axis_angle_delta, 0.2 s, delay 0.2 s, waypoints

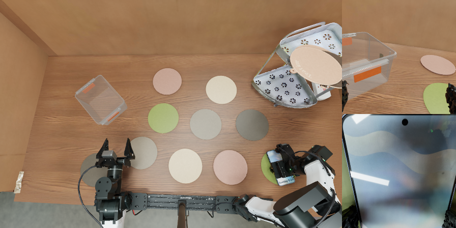R 164 -455 16, 0 0 -100, 26 -96 0, 75. L 243 263 177, 99 4 -9, 5 -99 12, 92. Camera 152 -10 945, 27 7 -96, 3 -100 -6

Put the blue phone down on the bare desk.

right position: 0.5 -0.6 2.7; rotation: 0.23 -0.97 0.05 0.1; gripper: 6.9
